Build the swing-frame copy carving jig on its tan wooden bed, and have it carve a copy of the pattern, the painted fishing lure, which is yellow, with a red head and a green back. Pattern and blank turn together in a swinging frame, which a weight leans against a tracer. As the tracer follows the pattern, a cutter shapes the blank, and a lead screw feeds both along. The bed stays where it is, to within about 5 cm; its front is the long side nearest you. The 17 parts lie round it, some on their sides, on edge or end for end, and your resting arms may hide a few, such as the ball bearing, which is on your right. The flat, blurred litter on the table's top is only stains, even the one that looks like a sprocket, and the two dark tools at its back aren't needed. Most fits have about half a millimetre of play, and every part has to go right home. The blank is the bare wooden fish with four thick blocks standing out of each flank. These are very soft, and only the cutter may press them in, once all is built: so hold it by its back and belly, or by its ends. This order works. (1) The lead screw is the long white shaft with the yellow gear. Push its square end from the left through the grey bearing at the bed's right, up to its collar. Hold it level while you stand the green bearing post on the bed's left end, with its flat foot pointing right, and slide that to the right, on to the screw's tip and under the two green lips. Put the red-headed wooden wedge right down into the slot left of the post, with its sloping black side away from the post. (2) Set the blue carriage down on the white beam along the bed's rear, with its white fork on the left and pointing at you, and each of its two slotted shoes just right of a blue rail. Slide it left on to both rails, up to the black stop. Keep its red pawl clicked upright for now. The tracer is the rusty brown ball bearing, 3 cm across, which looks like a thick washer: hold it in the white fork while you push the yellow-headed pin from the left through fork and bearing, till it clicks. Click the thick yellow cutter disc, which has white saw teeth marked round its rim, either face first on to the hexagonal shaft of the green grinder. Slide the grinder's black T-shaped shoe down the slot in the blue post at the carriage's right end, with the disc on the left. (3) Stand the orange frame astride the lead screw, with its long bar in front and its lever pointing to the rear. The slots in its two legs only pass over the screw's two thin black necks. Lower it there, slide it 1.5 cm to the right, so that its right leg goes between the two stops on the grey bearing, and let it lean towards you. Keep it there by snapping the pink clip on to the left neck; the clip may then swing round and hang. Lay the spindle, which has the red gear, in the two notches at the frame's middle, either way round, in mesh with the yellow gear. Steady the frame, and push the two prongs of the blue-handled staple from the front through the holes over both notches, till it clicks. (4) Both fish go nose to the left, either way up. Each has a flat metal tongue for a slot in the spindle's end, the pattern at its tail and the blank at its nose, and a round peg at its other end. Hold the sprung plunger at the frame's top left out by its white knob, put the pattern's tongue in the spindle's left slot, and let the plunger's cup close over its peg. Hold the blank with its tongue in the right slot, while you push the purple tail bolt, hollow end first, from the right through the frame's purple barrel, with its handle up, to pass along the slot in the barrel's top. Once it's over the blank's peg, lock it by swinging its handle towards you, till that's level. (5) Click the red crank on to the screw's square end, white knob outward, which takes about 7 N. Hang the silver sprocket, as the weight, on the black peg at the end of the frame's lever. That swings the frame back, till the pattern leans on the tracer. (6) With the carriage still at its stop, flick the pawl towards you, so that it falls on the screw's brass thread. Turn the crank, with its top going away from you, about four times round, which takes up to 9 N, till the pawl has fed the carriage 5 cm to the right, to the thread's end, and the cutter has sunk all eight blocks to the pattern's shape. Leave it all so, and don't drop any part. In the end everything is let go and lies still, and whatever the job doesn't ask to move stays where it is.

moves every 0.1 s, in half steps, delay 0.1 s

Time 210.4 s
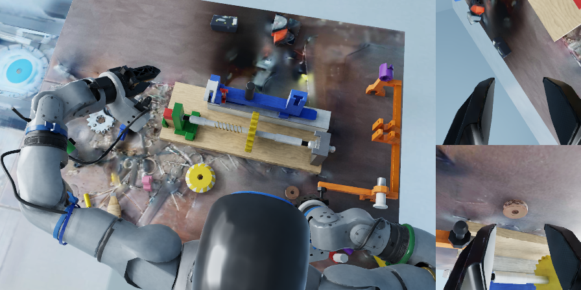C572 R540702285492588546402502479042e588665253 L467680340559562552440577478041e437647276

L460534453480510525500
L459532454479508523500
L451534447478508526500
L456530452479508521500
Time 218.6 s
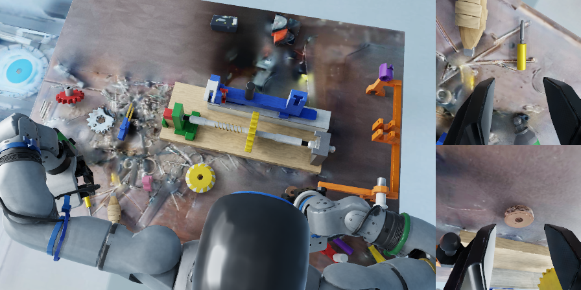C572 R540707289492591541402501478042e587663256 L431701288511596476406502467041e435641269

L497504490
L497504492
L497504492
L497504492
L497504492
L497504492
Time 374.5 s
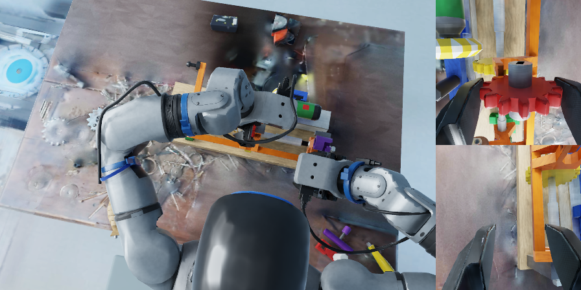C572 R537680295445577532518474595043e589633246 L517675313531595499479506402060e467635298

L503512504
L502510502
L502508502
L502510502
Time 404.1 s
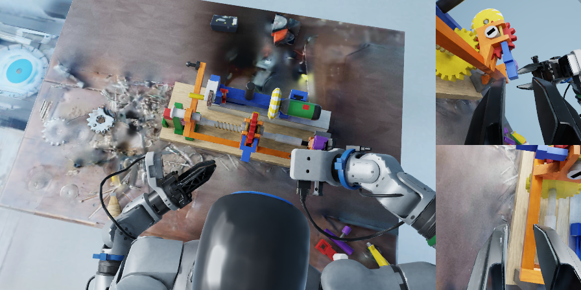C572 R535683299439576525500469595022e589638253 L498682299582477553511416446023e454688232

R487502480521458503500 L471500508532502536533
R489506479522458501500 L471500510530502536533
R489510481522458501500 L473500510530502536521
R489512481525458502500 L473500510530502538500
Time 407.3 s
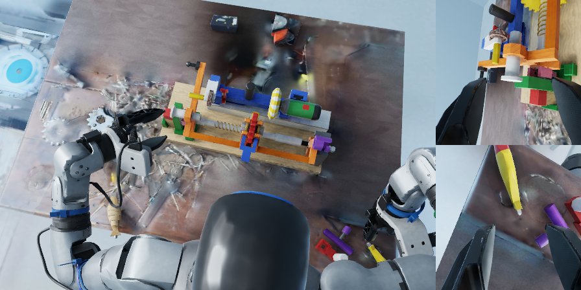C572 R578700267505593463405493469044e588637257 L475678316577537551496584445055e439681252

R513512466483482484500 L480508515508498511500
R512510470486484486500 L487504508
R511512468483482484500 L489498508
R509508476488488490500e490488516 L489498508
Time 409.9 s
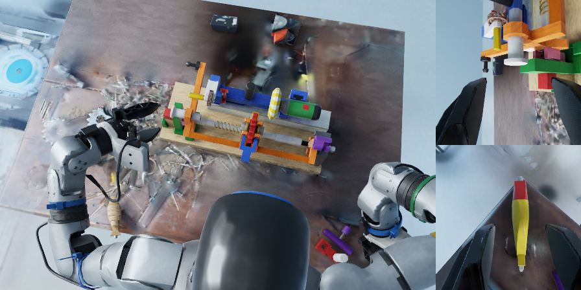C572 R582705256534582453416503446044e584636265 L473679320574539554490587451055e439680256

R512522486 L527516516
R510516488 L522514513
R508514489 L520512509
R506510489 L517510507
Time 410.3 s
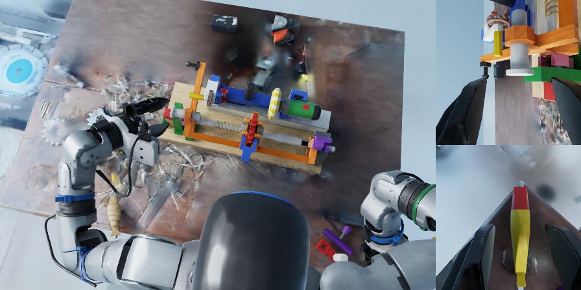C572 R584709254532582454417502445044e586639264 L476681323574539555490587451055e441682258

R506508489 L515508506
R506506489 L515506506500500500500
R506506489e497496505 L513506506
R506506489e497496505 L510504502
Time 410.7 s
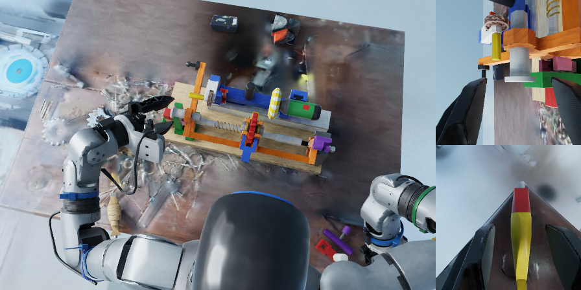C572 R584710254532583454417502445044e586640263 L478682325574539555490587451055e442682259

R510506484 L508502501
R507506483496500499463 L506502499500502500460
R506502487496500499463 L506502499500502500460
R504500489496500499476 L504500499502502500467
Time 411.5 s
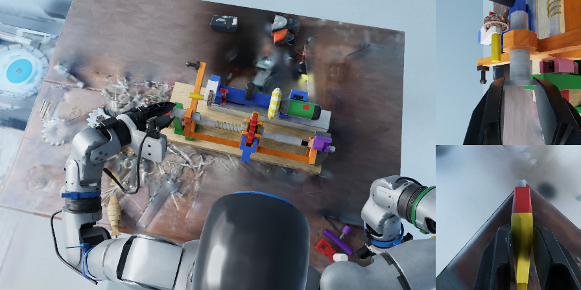C572 R584711253532583455417502444017e586639264 L479682325574539555490587451024e442683260

R506500489 L504500499
R504500487 L504500497
R504500487 L504500497
R504500487 L504500497
R504500487 L504500497
R504500487 L504500499
R504500487 L504500497
R504498487 L504500499
R504500487 L504500499
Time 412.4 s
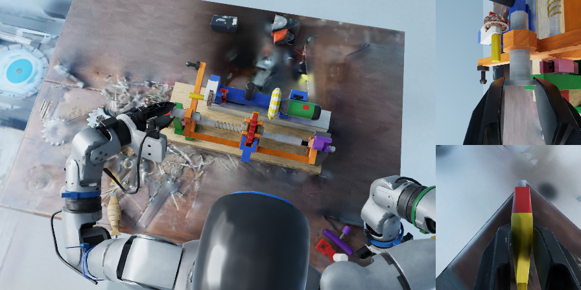C572 R584711253532583455417502444017e586639264 L479682325574539555490587451024e442683260

R504500489 L504500499
R502500490 L504500497
R502500490 L504500497
R502500490 L504500499
R502500490
R503500491 L504500497
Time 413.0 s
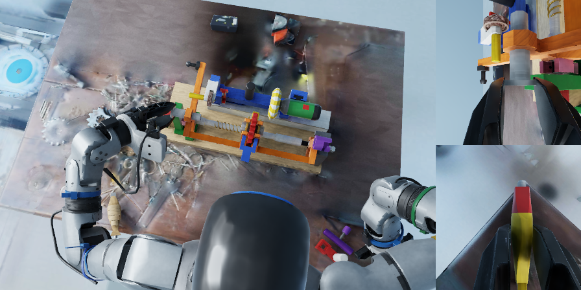C572 R584711253533583455417502444017e586639263 L479682325574539555490587451024e442683260

R502500490
R502500490
R502500490 L504500497
R502500490
R502500490
R502500490
R496478499503506504490
R489456508511510508490
R481450507519516515490
R476462502523520521490
R476472502524524523490
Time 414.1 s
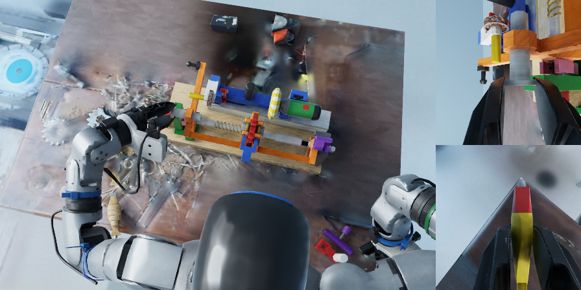C572 R583705255524589461412503452017e587634257 L479682325574539555490587451024e442683260

R479476509527522520490
R478476515527522520490
R479474519529524518490
R480472525529526518490
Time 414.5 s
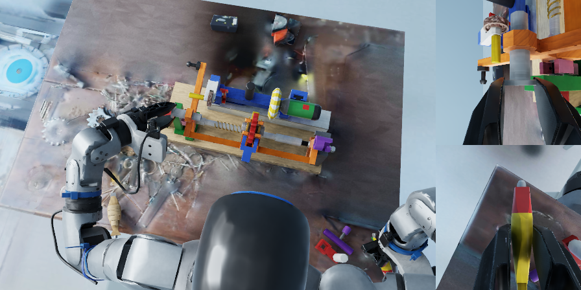C572 R579700256507596474406498467017e588631243 L479682325574539555490587451024e442683260

R480472529529526516490
R477470536527528516490
R476468540527528516490
R475464550529532516490
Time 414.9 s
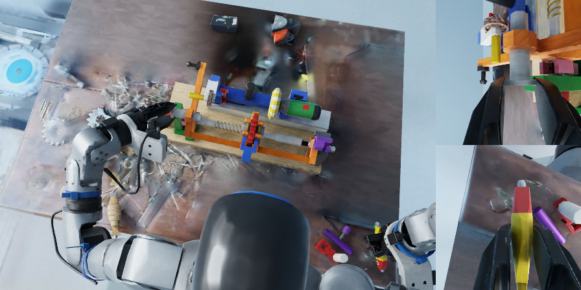C572 R576695262495600492402493482017e587631234 L479682325574539555490587451024e442683260

R479460558531534516490
R476458566530534514490
R477454572528534514490
R482466553520524509490
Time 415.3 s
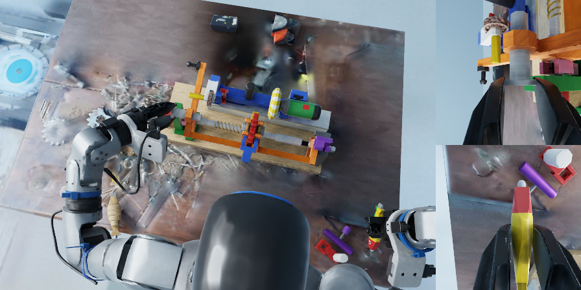C572 R572689271488599511401488499017e587631231 L479682325574539555490587451024e442683260

R482466553518522509490
R481462560519524507490
R481462562518524509490
R480460566518524509490
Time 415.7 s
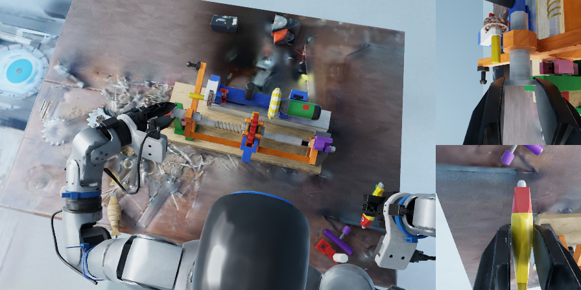C572 R569683280486596523402483511017e587631232 L479682325574539555490587451024e442683260

R480458570518526509490
R477454574518526509490
R477452576516528510490
R475450577514528510490
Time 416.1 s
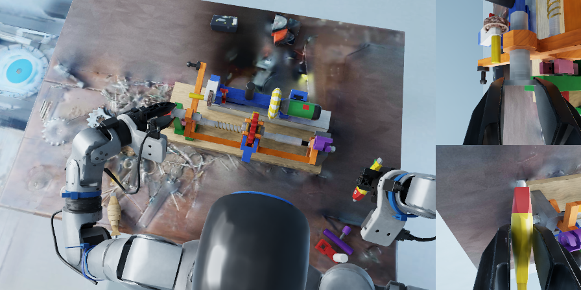C572 R566677291486593534405477523017e587629237 L479682325574539555490587451024e442683260

R475448577514528510490
R484462555511520508490
R484462555509520509490
R481458560509522509490
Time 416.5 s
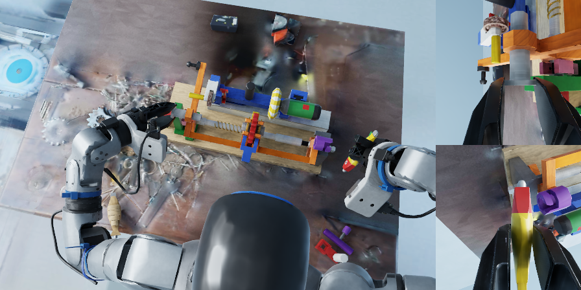C572 R562671302487591540410472533017e587628245 L479682325574539555490587451024e442683260

R471450573510526511490
R482460553507522509490e496502539
R478460554506522511490e493504544
R471452559508524513490
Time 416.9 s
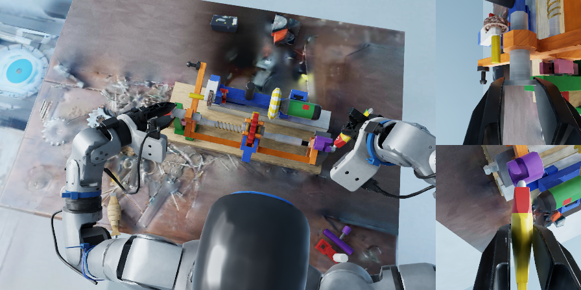C572 R558667311489590543416468544017e586626253 L479682325574539555490587451024e442683260

R459440573508526515490
R477458550506522511490
R475462548502524514490
R465460552500528516490
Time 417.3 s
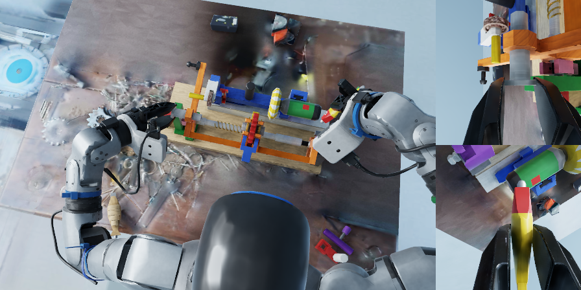C572 R552662320489588545424464553017e582626262 L479682325574539555490587451024e442683260

R458458555500526516490
R458460553497532519490 L496500503
R451462552493536521490 L492500503
R461468538496528517490 L492500503
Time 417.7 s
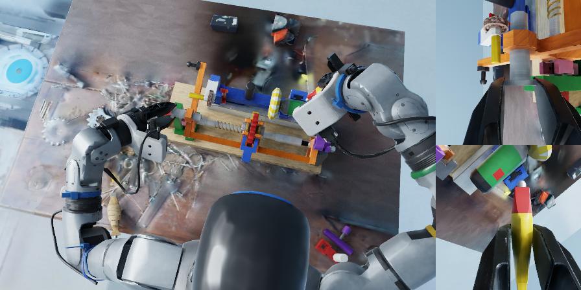C572 R545658328490589543435461565017e576625270 L479682325574539554490587452024e442683260

R460470530495530519490 L488500504
R452472528491532520490 L483500505
R429478527484536525490 L479500507
R435482522482540525490 L477500508
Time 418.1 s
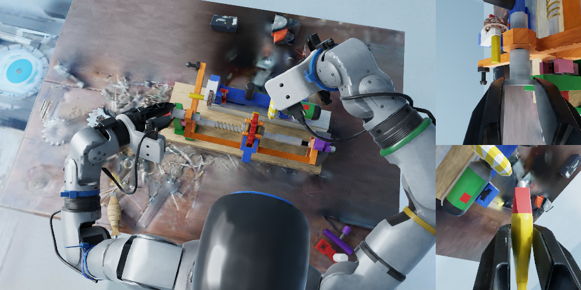C572 R535656333489592538450461578017e567624277 L479682325575538553490587452024e442682260

R435488512480540525490 L475500508
R436492506479538523490 L475500508
R435498498479538523490 L475500508
R436502492477536524490 L475502508
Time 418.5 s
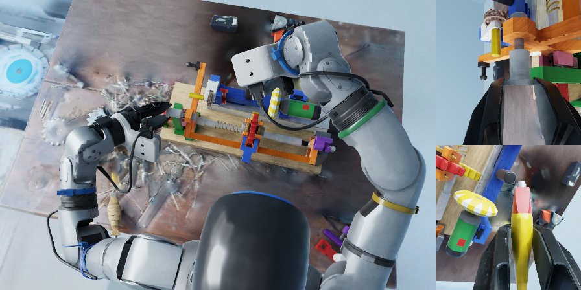C572 R523658335485595528473469591017e554624283 L476682325576538553490587452024e441681260

R437508483475536522490 L479502507
R436512477475534522490 L483500507
R441518471473534520490 L485502506
R442520466473534520490 L485502506
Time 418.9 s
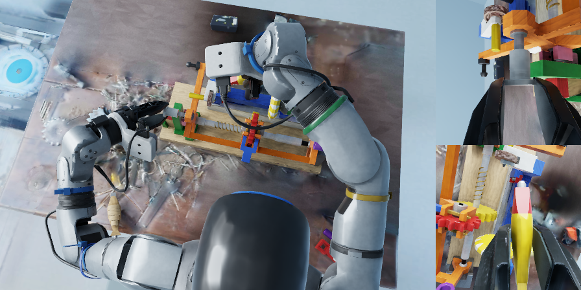C572 R511662331479597515494483598017e544626285 L475682325576538553490587452024e441681261

R450524461474532518490 L487500506
R458526464478528515490 L487500506498494502490
R469524466480522513490 L487502506498494502490
R473520470483516511490 L487502506498494502490
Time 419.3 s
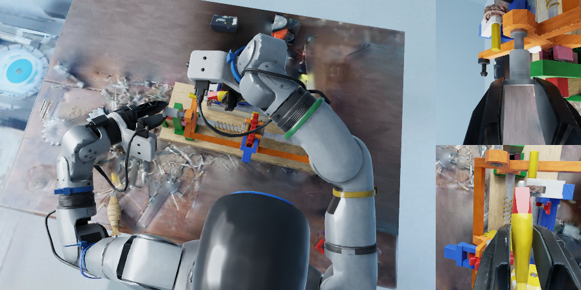C572 R503668324471596504512500599017e540629286 L475682325576538553490587453024e441681261

R480512475489514508490e500498500 L487500506498494502490
R485510480493510505490e502496498 L487500506498494502490
R489508481492508503490 L487502506498494502490
R495504491494508503490 L487502506498494502490
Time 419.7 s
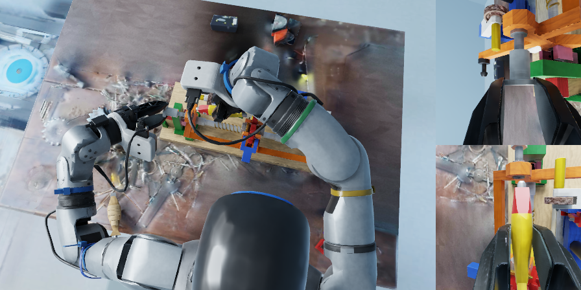C572 R500672320467594498519509598017e539630287 L475682325576538553490587453024e441681261

R495502493496506503490 L487502506498494502490
R493502493499504504490 L487502506498494502490
R493500491499502504490 L487502506498494502490
R493500493499504504490 L487502506
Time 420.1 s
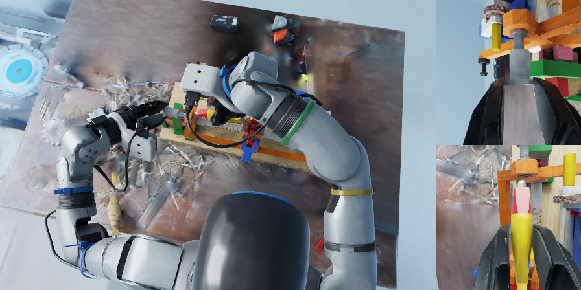C572 R499674318466594496522512597017e540631287 L475682325576538553490587453024e441681261

R495498497498504502490 L491502505
R496496499 L492500503
R496494501 L494500503
R496492503 L494500503
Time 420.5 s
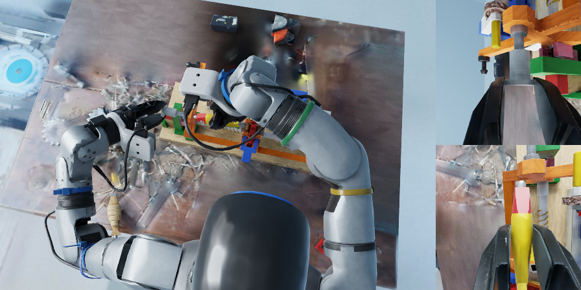C572 R499675316466594495524514596017e540632287 L474682326575538554490587452024e441681261

R499492504 L494502503
R499492504 L494502503
R499492504 L494502503
R499492504 L494500503
R499492504 L494500503
R499492504 L494500503
R499498506502502500490 L494500503
R499506506501504496490 L494500503
R501508506501504494490 L494500503
R503512506501502492490 L494502503
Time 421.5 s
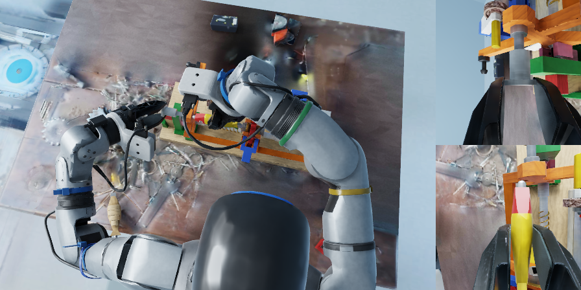C572 R498675316466594494525515596017e539632287 L474682326575538554490587452024e441681261

R505512509501504492490 L494502503
R505512509503502491490 L494500503
R505512509503502491490 L494500503
R505514509502502490490 L494500503
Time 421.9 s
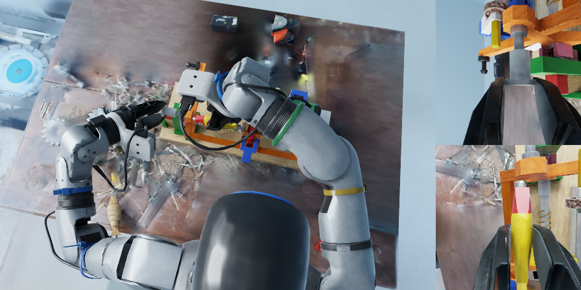C572 R498678317469595494527515595017e536633287 L474682326575538554490587452024e441681261

R505514507502502490490 L494500503
R500508510504502497490 L494500503
R496506511505500503490 L494500503
R493504509505498503490 L494500503
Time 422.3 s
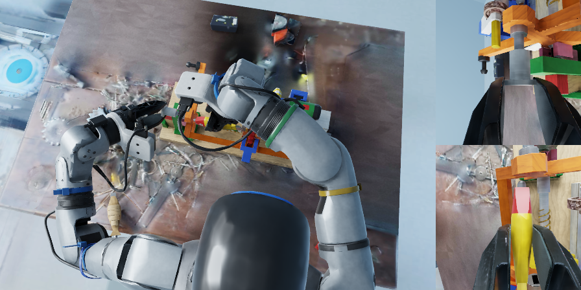C572 R498680317472596494528514595017e535634287 L474682326575538554490587452024e441681261

R495506507504496516490 L494500503
R497508507508492525490 L494500503
R495508505507488535490 L494502503
R488506502511486535490 L494502503
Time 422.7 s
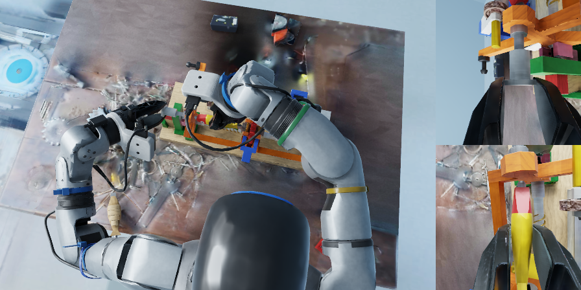C572 R498682319462592495525515596017e540637288 L474682326575538554490587452024e441681261

R492502503508492523490 L494500503
R494494499506494511490 L494500503
R494494499 L494500503
R496494499 L494500503
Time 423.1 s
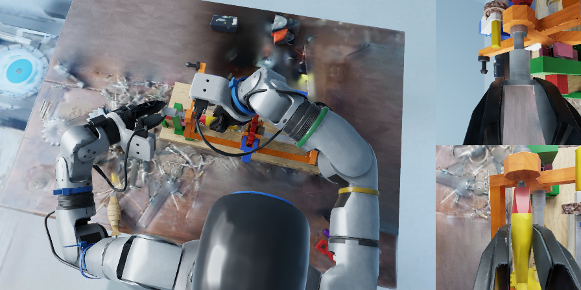C572 R498683319452588497519514597017e547641289 L474682326575538554490587452024e441681261

R496494501 L494500503
R496494499 L494500503
R496494501 L494502503
R496494499 L494502503
R496492501499500504490 L494500503
R496490501495498507490 L494500503
R496490501495498507490 L494500503
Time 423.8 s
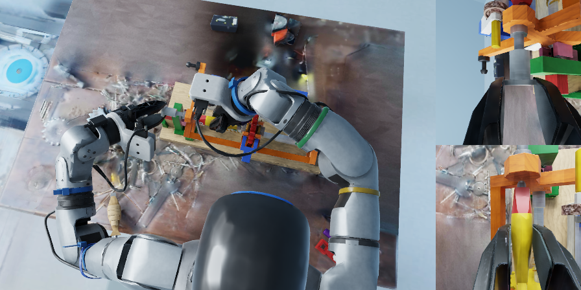C572 R498683319451587496519515597017e547641289 L474682326575538554490587452024e441681261

R496492503 L494500503
R498496500 L494500503
R498496500 L494500503
R498496500 L494500503
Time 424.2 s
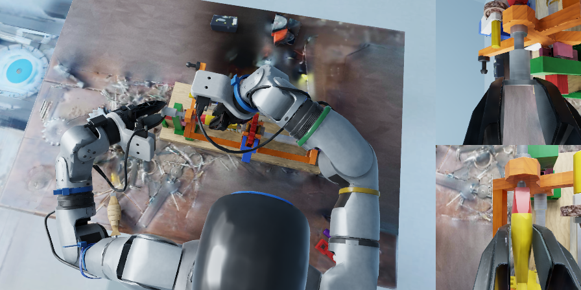C572 R497683319449586494518518597017e547641289 L474682326575538554490587452024e441681261

R498496500 L494502503
R498496500 L494500503
R498496500 L494500503
R498496500 L494500503
R498496500 L494500503
R500496500 L494502503
R502496500 L494502503
R504496501 L494500503
R504496501 L494500503
R506498501502500498490 L494500503
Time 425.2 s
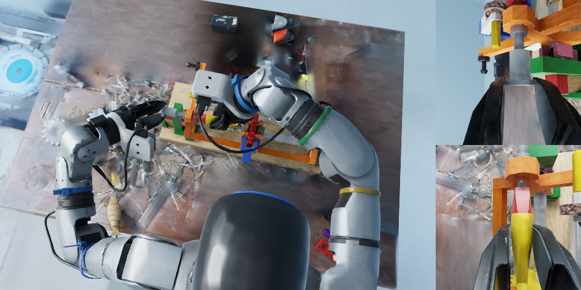C572 R498682319449586494518518597017e548641289 L474682326575538554490587452024e441681261

R506498501 L494500503
R508498499 L494500503
R508498501 L494500503
R510498500 L494500503
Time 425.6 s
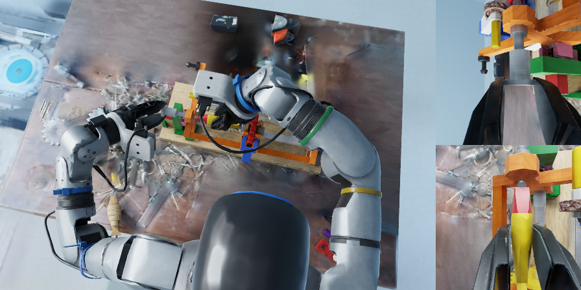C572 R499682319449586494518517597017e548641289 L474682326575538554490587452024e441681261

R510498500 L494500503
R508500501 L494502503
R506500501 L494500503
R504500501 L494500503
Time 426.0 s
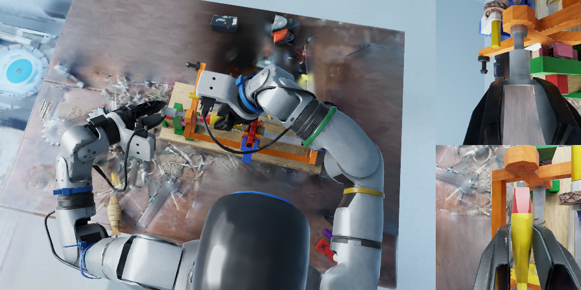C572 R500682319450586494518517597017e549641289 L474682326575538554490587452024e441681261

R504500501 L494500503
R504500501 L494502503
R504500501 L494502503
R504500501 L494500503
R504500501 L494500503
R504500501 L494500503
R504500501 L494500503
R504500501 L500500502
R504500501 L504502501
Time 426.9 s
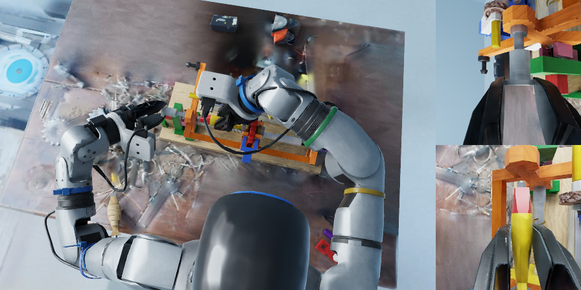C572 R500682319449586494517516597017e550641289 L474682326575538554490587452024e441681261

R504500501 L510500500
L512500500
L514500498
L516502498
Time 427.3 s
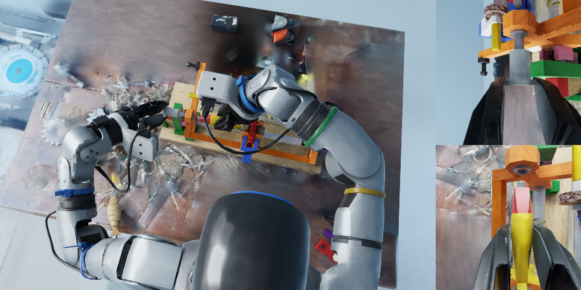C572 R500682319449586495517516597017e550641289 L476682325575539554490587452024e441681260

L512500500
L512500500
L510502500
L512500498
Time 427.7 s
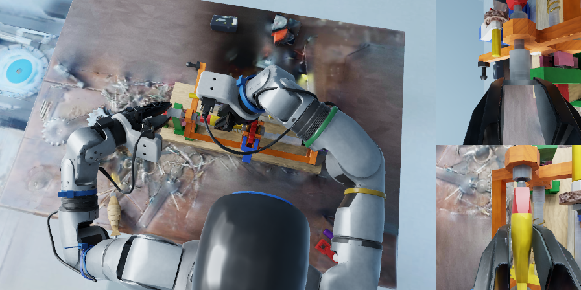C572 R500682319449586495517516597017e550641289 L477682325574539554490587452024e441682260

L512502498
L512500498
L512502498
L512502498
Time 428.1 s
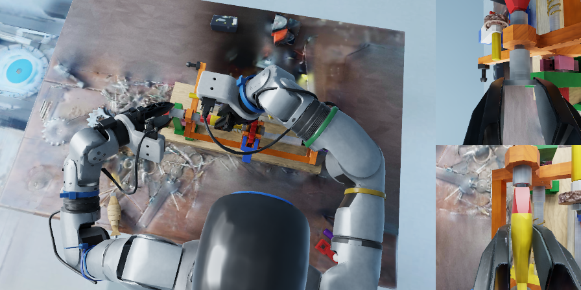C572 R500682319449586495517516597017e550641289 L478682325574539555490587452024e442682260

L510502498
L510502498
L508502499
L508502499
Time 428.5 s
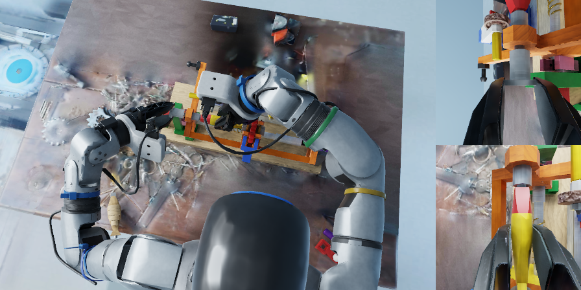C572 R500682319449586495518516597017e550641289 L478682325573539556490587452024e442682259

L508502499
L508502499
L510502498
R500500500500502500514 L508502499
R500498498500500500510 L508502499
R498496498500500500506 L508496499
R489496496 L506492499504502497490
